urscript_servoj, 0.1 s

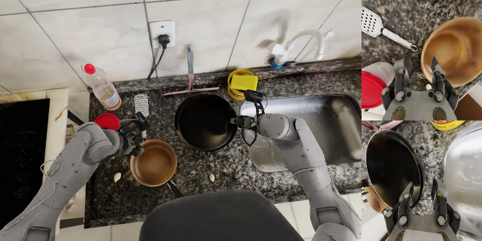R joints -60 -45 73 -105 -23 33 71, 480 -248 68, 46 33 -82, -8 -91 -41, 47. L joints 42 -45 -46 -102 23 -17 -76, 428 155 69, 16 -40 -90, -84 -53 9, 46. Camera 185 21 908, 36 -4 -93, -12 -99 0
servoj([-1.0543, -0.7839, 1.2689, -1.8267, -0.3995, 0.5822, 1.2409]) # right
rq_move(155) # right
servoj([0.7280, -0.7880, -0.8036, -1.7823, 0.3934, -0.3008, -1.3289]) # left
rq_move(157) # left

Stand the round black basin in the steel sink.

servoj([-1.0317, -0.8015, 1.2111, -1.7761, -0.3906, 0.5699, 1.1924]) # right
rq_move(166) # right
servoj([0.7032, -0.7966, -0.7287, -1.7468, 0.4211, -0.2968, -1.2775]) # left
rq_move(166) # left
